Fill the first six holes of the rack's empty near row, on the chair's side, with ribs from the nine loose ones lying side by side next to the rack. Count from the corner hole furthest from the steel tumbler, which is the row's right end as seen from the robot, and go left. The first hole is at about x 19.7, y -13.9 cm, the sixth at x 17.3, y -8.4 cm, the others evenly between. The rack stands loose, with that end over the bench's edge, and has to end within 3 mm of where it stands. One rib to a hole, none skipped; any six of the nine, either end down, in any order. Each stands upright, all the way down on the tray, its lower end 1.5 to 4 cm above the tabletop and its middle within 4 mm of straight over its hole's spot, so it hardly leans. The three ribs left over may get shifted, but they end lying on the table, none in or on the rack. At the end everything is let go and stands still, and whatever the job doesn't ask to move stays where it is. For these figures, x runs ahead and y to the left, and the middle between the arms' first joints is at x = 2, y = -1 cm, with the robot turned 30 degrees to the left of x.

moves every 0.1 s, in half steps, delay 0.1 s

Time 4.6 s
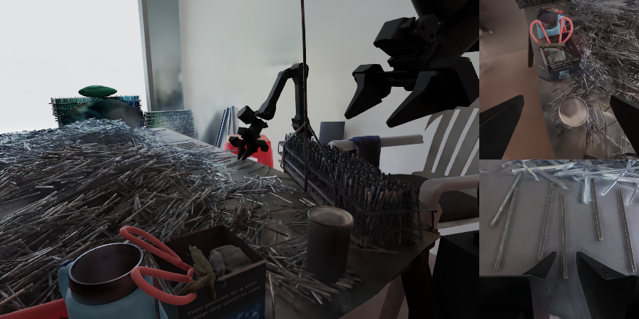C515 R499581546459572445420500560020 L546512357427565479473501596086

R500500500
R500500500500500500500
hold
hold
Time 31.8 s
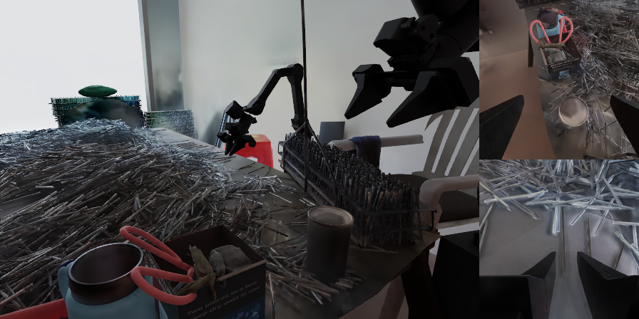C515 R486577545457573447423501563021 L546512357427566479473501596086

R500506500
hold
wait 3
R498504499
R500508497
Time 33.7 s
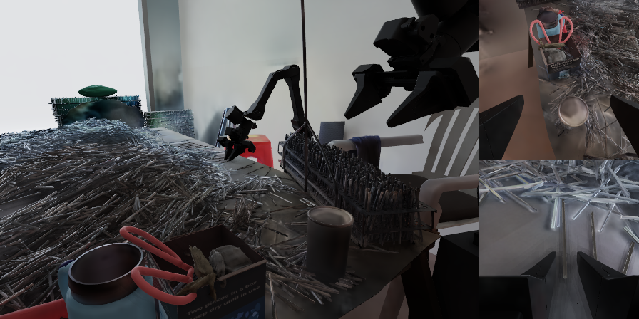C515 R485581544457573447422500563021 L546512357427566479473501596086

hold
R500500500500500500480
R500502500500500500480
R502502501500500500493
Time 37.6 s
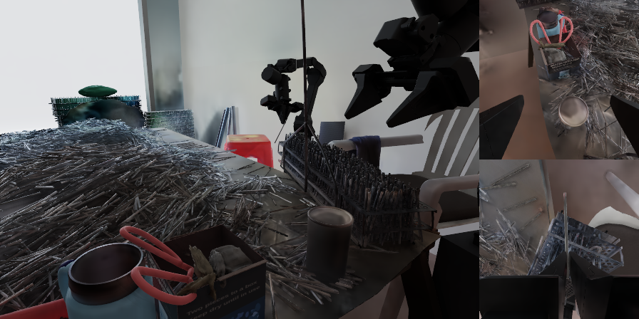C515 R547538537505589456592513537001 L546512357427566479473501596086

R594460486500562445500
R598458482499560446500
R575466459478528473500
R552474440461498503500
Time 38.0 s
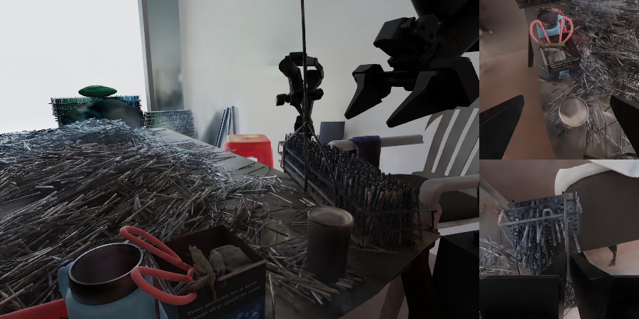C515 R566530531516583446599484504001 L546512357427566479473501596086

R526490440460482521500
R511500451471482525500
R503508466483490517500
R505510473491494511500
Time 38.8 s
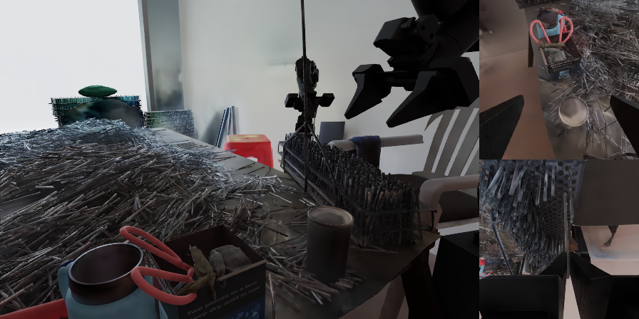C515 R569531521511573432599500516001 L546512357427566479473501596086

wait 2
R503500500
R507502498
R508502497
R507504498
R507504501
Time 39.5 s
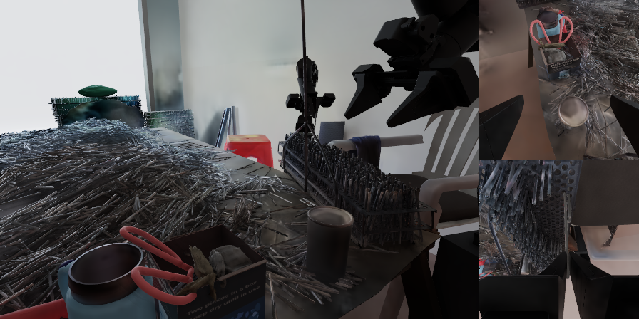C515 R571531520511573432599500516001 L546512357427566479473501596086

R507504501
R507504498
R504504498
R500506500
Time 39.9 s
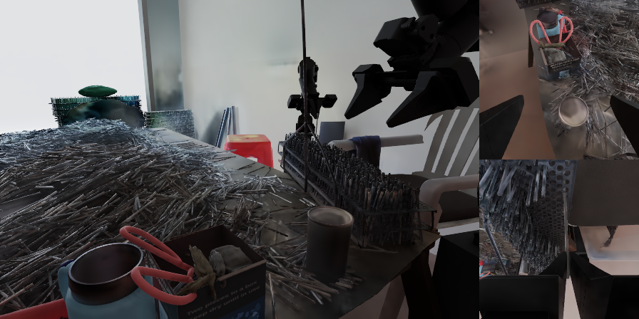C515 R572532520511573432599501516001 L546512357427566479473501596086

R499510502
R500508500
R500508500
R500508500
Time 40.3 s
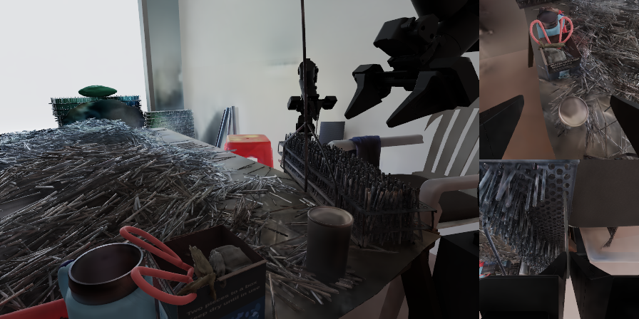C515 R572534521511573432599501516001 L546512357427566479473501596086

R500510500
R500508500
R500504500
hold
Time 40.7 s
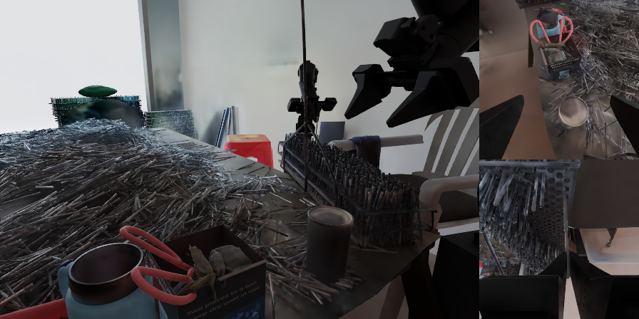C515 R572535521511573432599501516001 L546512357427566479473501596086

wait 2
R500510500
R500518500
R497530500498500499500
R497536500
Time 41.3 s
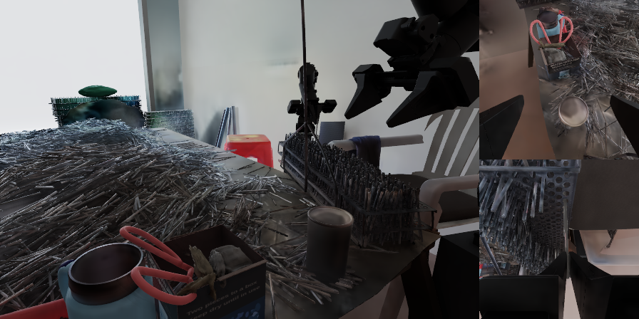C515 R572540521511573432599500516001 L546512357427566479473501596086

R499544502
R500542500
R500540500
R500534500
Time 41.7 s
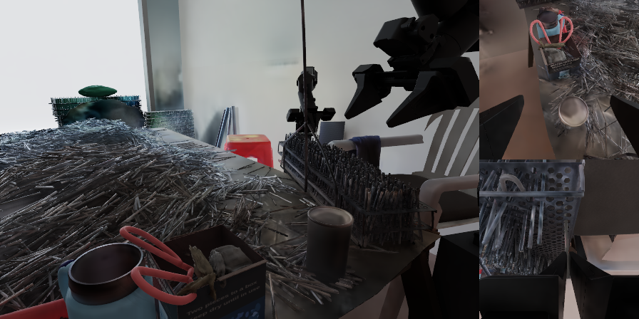C515 R572548521511572432599500516001 L546512357427566479473501596086

R500528500
R500520500
R500512500
R500506500
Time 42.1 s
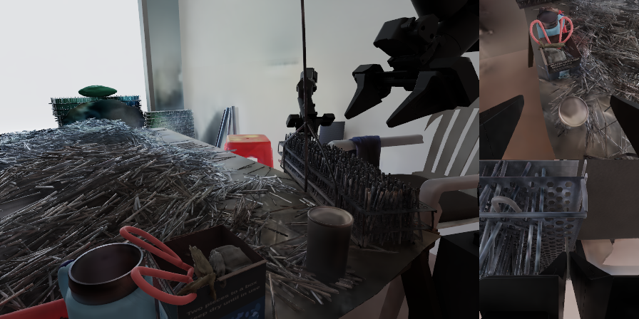C515 R572551521511572432599500516001 L546512357427566479473501596086

R500504500500500500516
R500502500500500500516
R500502500501500498513
hold
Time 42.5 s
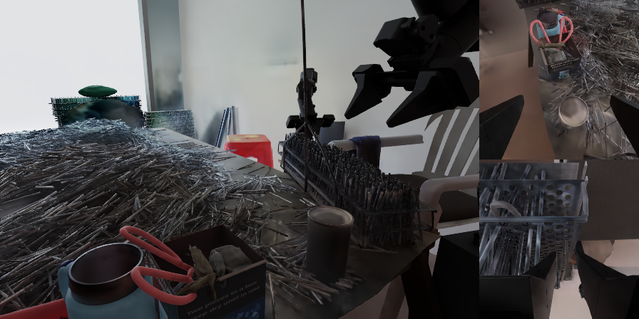C515 R572552521511572432599499516015 L546512357427566479473501596086

hold
hold
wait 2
R499490513502498501500
R502482525504498501500
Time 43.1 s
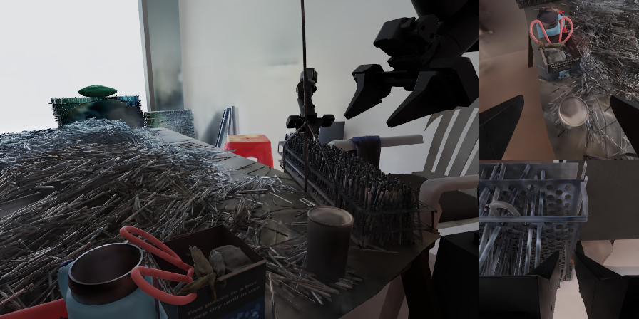C515 R572550523512573433599499516015 L546512357427566479473501596086

R505488558517488504500
R510498583528480508500
R473514586530464529500
R434526576529452546500
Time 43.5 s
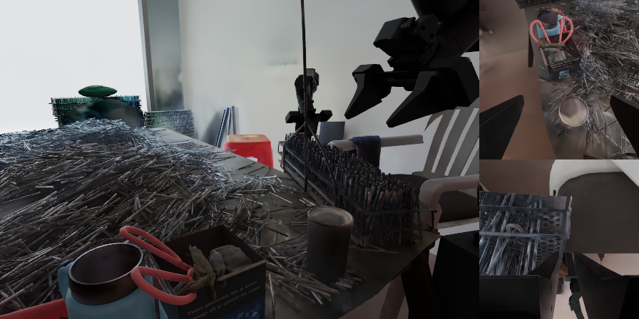C515 R569551537513585448594507534015 L546512357427566479473501596086

R397532554520448557500
R382530535512448556500
R373530525508448555500
R371530523507446553500
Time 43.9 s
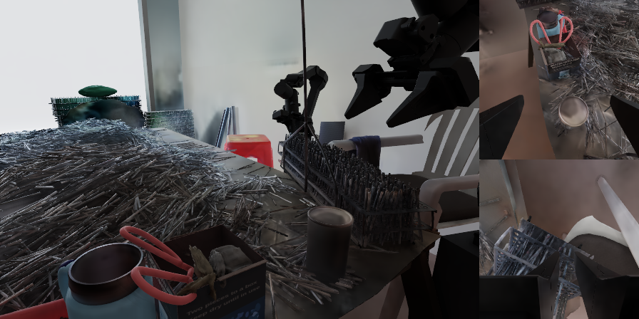C515 R546557545497590457567534566015 L546512357427566479473501596086

R373530522505444555500
R378528519505440555500
R383528515507440556500
R385526514508440558500
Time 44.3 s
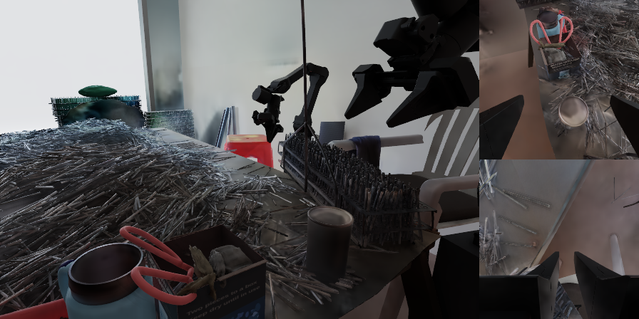C515 R525563548484588455525547584015 L546512357427566479473501596086

R389524512513438559500
R393522510514438560500
R397518512517440563500
R402518513520442562500
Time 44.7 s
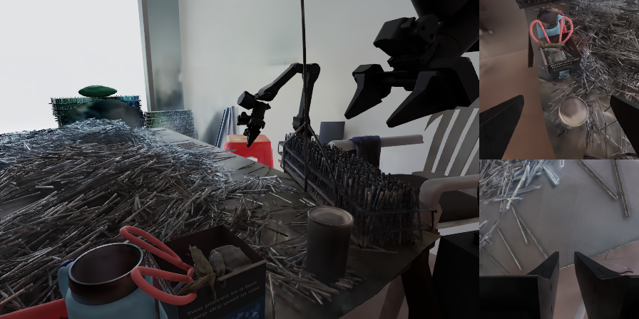C515 R501568551467581452463536585015 L546512357427566479473501596086

R413520515521450558500
R424522514521456552500
R444526512518466540500
R455530512516472533500
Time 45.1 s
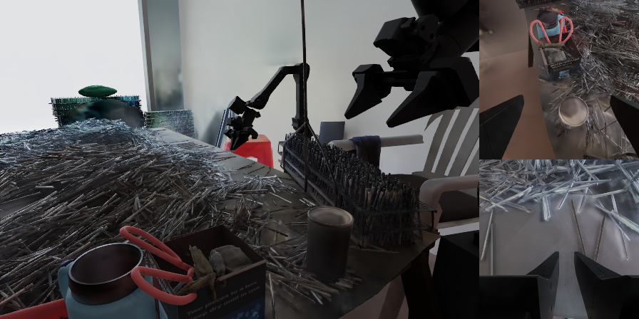C515 R487573554456575450431508572015 L546512357427566479473501596086

R472528505511482520500
R486528504506490511500
R499518502
R502506501
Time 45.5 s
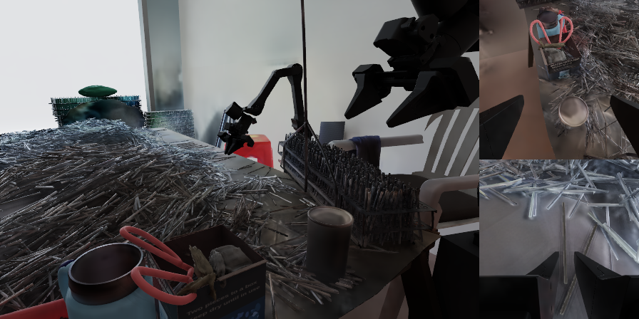C515 R484578554454573450426500568015 L546512357427566479473501596086

R503502500
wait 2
R498502499
R498506499
R500508497
R503508497
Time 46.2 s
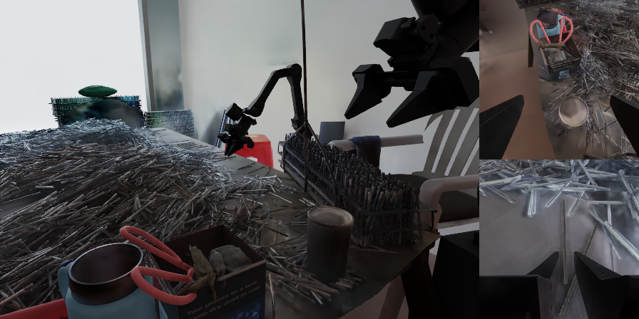C515 R484578554454573449426500567015 L546512357427566479473501596086

R500508500
R500510500
R500510500
R500510500
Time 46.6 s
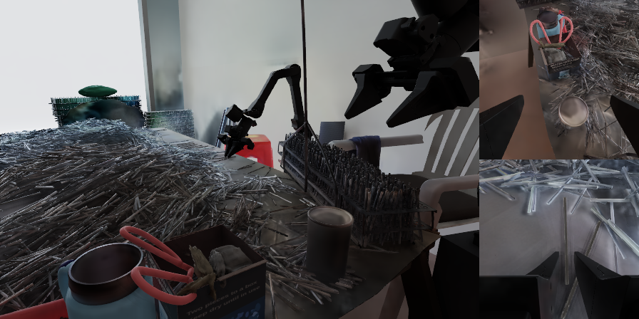C515 R484580554454573449426500567015 L546512357427566479473501596086

R500508500
R500508500
R502510501
R500500500
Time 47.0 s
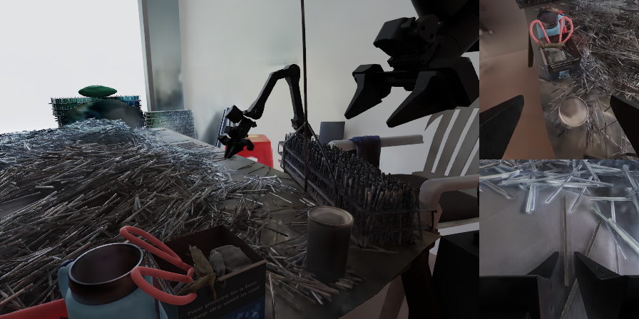C515 R484581554453572449426500567015 L546512357427566479473501596086

R500500500
hold
hold
hold
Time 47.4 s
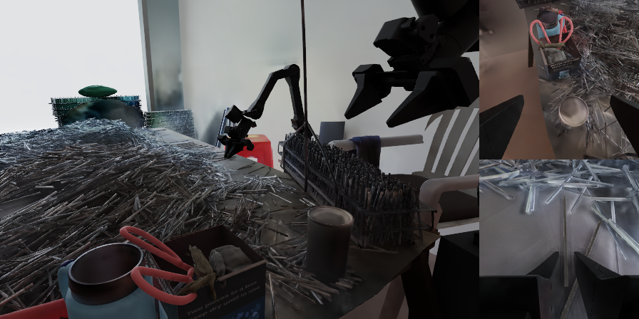C515 R484581554454573449426500567015 L546512357427566479473501596086

R502504501500500500493
R500502500500500500493
hold
R503504500500500500505
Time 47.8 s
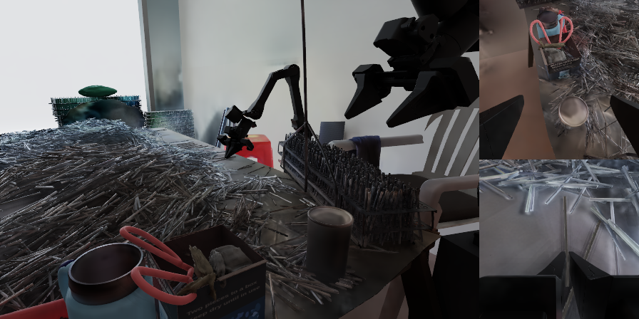C515 R484581554453573449426500567004 L546512357427566479473501596086

R502502501500500500505
R503502500500500500505
hold
hold
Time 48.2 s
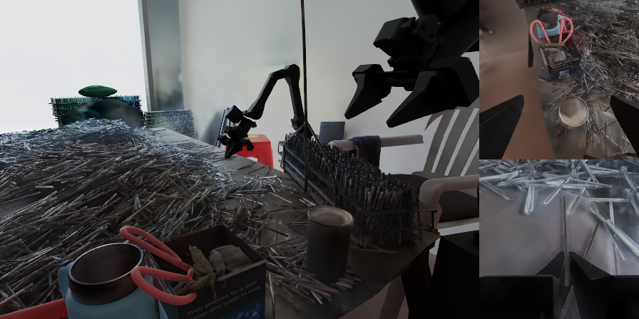C515 R484581554453572449426499567005 L546512357427566479473501596086

hold
hold
hold
R503502500500500497496
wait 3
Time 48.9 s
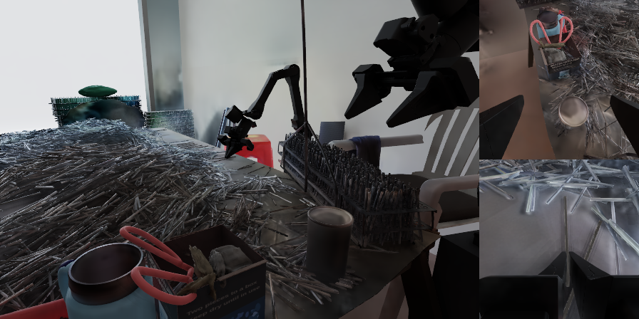C515 R484581554454573449426500567001 L546512357427566479473501596086

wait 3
R500486500
R502468501
R500440500
R498418499
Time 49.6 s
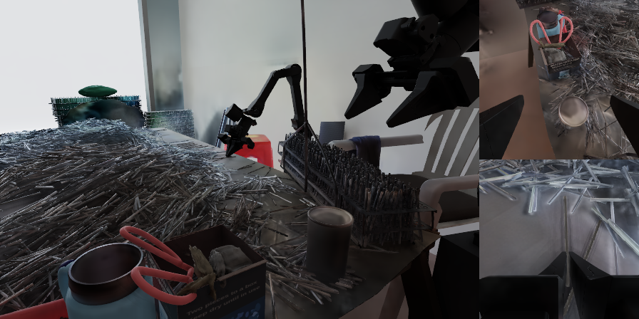C515 R485576554455574450426501567001 L546512357427566479473501596086

R500424500
R500438500
R498464499
R497484500
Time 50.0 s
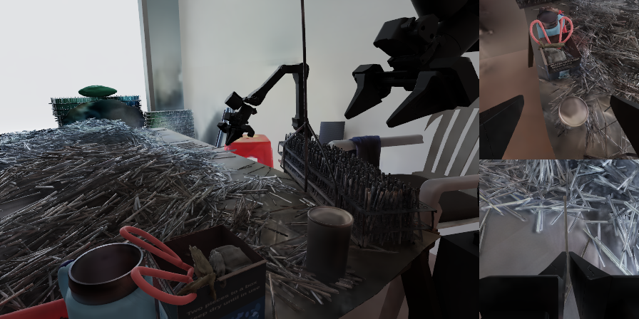C515 R485564554455574450426501567001 L546512357427566479473501596086

R497496500
R497496500
R500496500
hold
R497496500
R498496499
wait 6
R511498496495506493500
R518494494492512485500
R535488490485524471500
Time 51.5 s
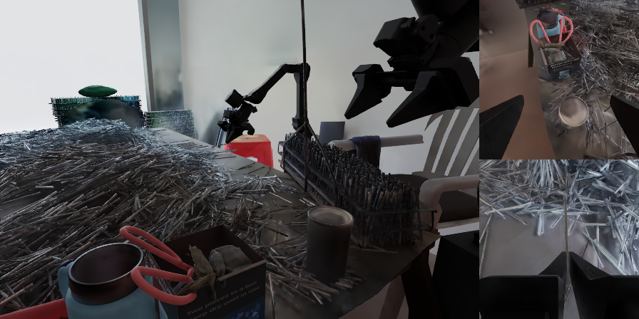C515 R486563553456574449429506570001 L546512357427566479473501596086

R546486490482534460500
R564480487478546449500
R577476487478552443500
R587474485480558440500
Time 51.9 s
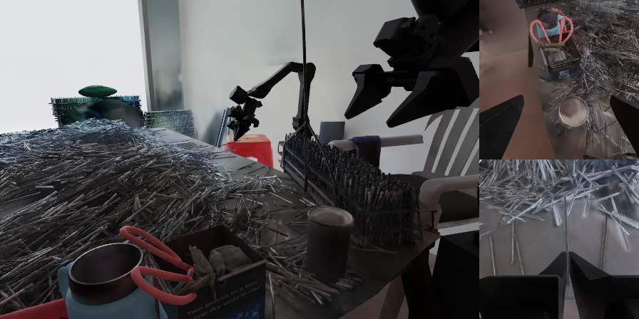C515 R501558550468581451465538586001 L546512357427566479473501596086

R588472484482560442500
R590472485483562443500
R591472484483562443500
R589470482486564443500
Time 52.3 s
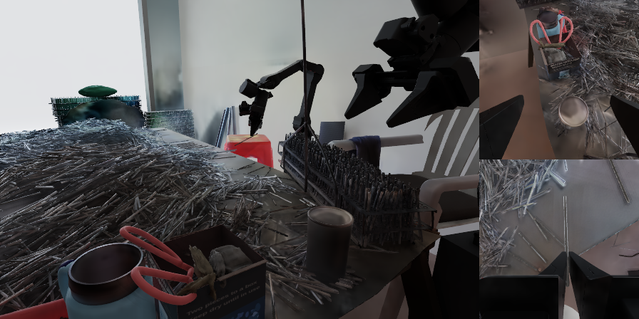C515 R519552547480587455522549584001 L546512357427566479473501596086

R589470480489564443500
R589470480490564444500
R588470478490564444500
R589470480493564444500
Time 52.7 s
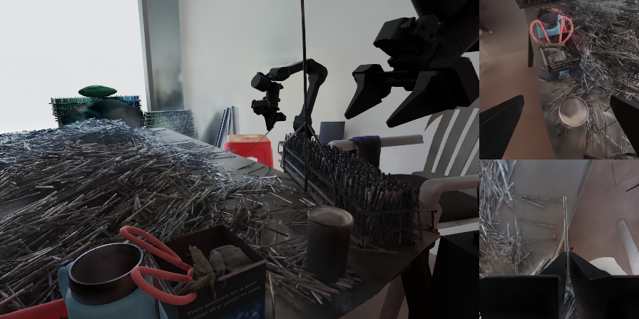C515 R536545542494590456572534560001 L546512357427566479473501596086

R591470481495564442500
R592468482496564444500
R592466482499564443500
R596462480498560445500
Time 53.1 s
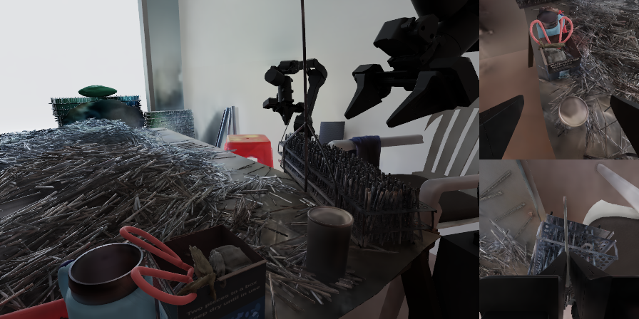C515 R554539538508589455598501521001 L546512357427566479473501596086

R599460477495556445500
R578464462478526470500
R554468447462498498500
R527482447463484518500
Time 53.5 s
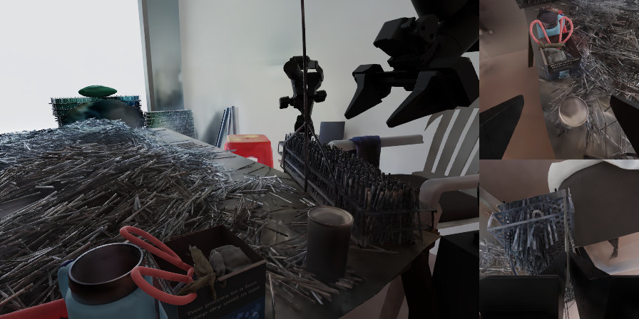C515 R567532531514580442599487507001 L546512357427566479473501596086

R512496455473484522500
R502506467483488517500
R503512476491492511500
R503508487
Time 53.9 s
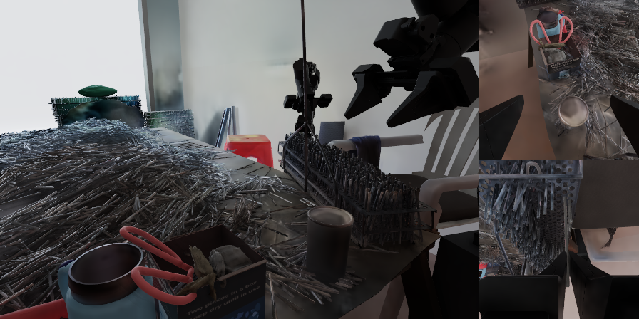C515 R569533524511572432599500517001 L546512357427566479473501596086

R501504496
hold
hold
hold
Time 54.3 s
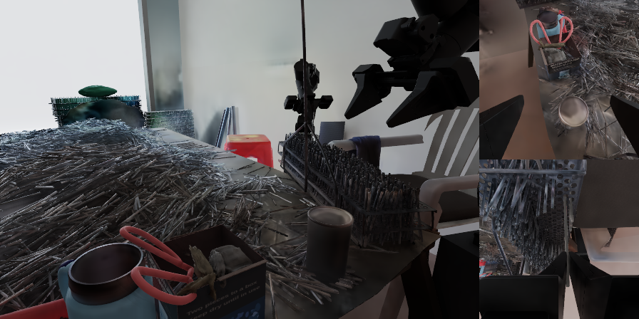C515 R569533523511572432599501517001 L546512357427566479473501596086

hold
R504502501
R507502501
R508502499
R508500499
R507502501
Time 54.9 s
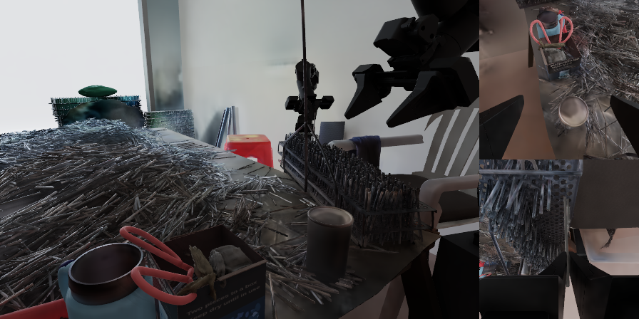C515 R571533523511573432599501517001 L546512357427566479473501596086

R507504501
R507502501
R504504501
R500506500
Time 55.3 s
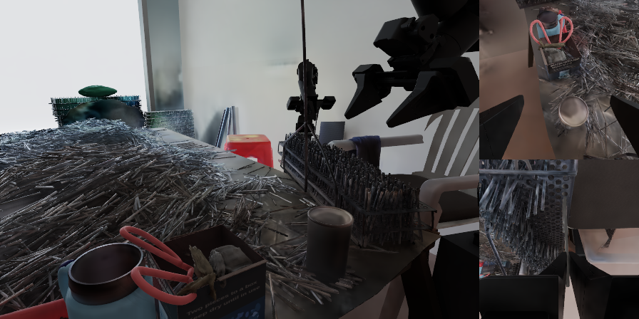C515 R572534524511573432599501517001 L546512357427566479473501596086

R500508500
R500510500
R500510500
R500508500
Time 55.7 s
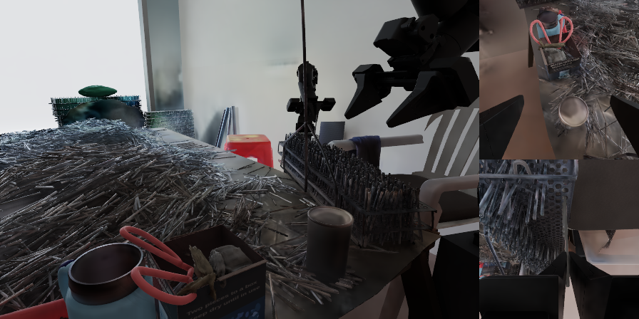C515 R572536524511573432599501517001 L546512357427566479473501596086

R500506500
R498508499
R500506500
R500502500
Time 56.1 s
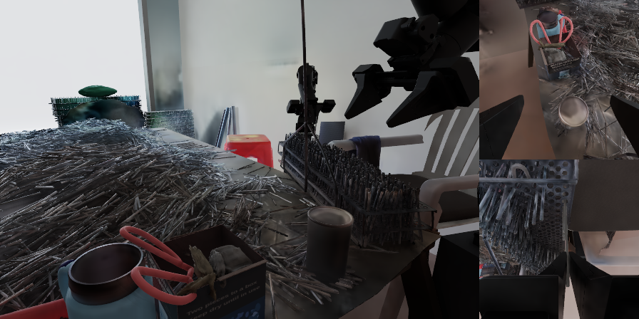C515 R572537524511573432599501517001 L546512357427566479473501596086

hold
hold
R497508500
R497516500
R497530500500500497500
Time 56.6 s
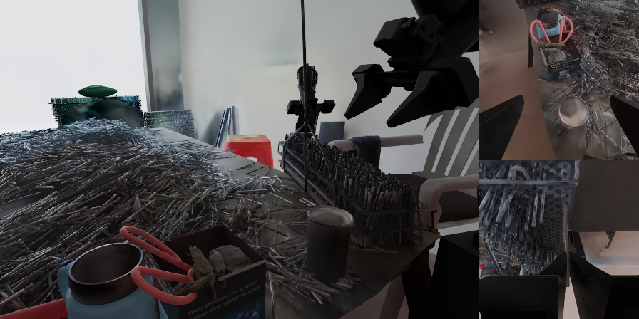C515 R571539524511573432599500516001 L546512357427566479473501596086

R499538502
R499544502
R500544500
R500540500
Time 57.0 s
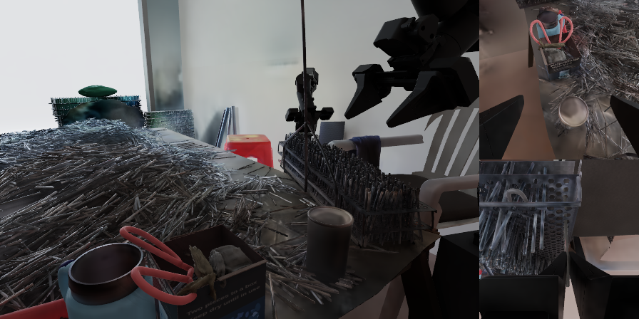C515 R571547524512572432599499516001 L546512357427566479473501596086

R500534500
R500526500
R500520500
R501512498
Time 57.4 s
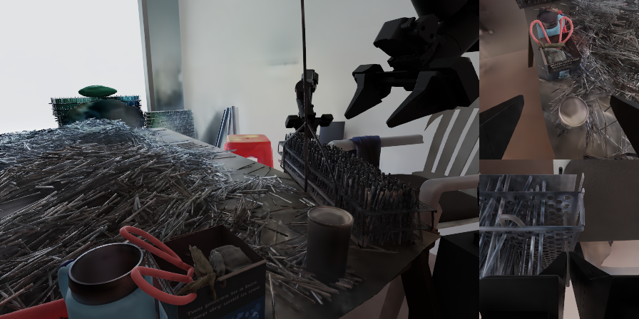C515 R571553524512572432599499516001 L546512357427566479473501596086

R500506500
R500504500500500500516
R500502500500500500516
R500502500500500500513
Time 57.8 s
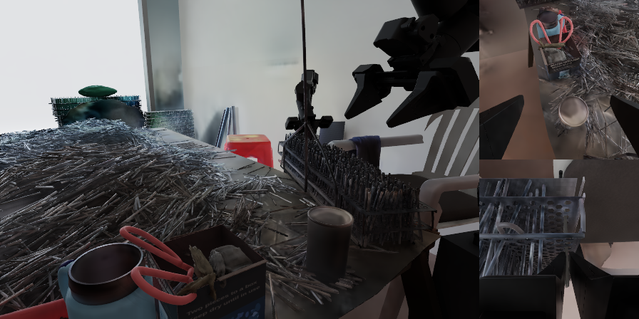C515 R571553524512572432599499516018 L546512357427566479473501596086

hold
hold
hold
hold
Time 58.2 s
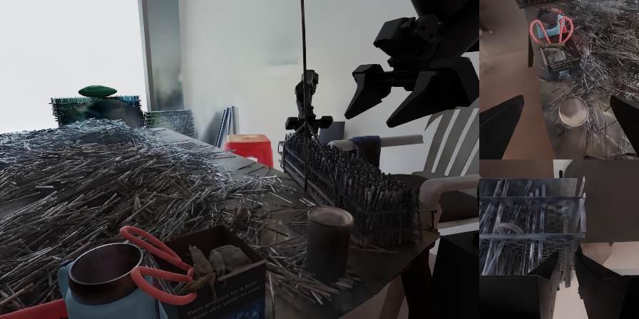C515 R571553524512572432599499516015 L546512357427566479473501596086

R501490514502498501500
R502482525503496503500
R502488552512482513500
R505498573520470523500
R470514574523462544500
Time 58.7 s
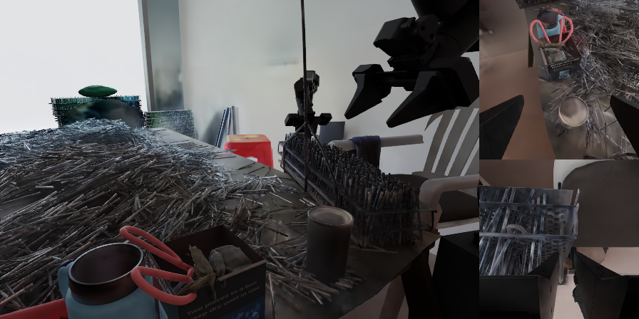C515 R572552534513578439596505528015 L546512357427566479473501596086

R434526564523458559500
R396528550522460567500
R379526538520466568500
R370524533520466565506
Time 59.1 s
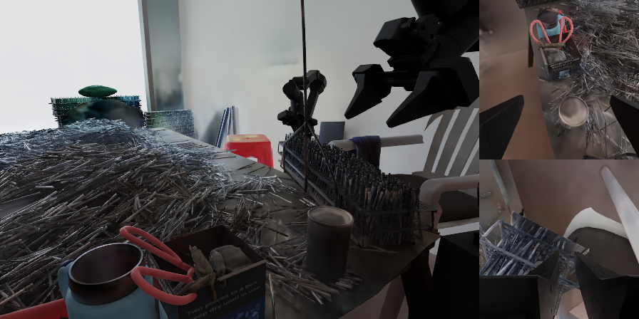C515 R552557545490588453572538558016 L546512357427566479473501596086

R369526535523466562506
R373526533528460559500
R376528530531456559500
R379528527535452557500
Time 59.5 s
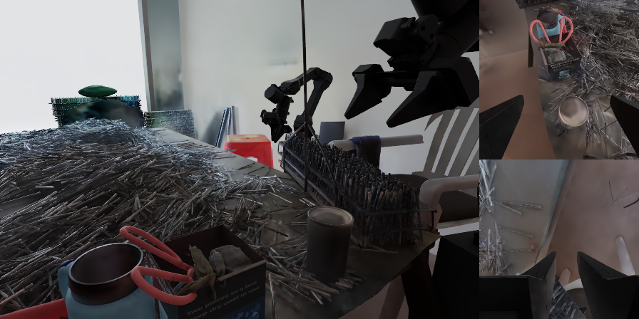C515 R527563551467587463533547582021 L546512357427566479473501596086

R381530527537450556500
R388526525541450554500
R390522526541452554500
R402522524540456548500
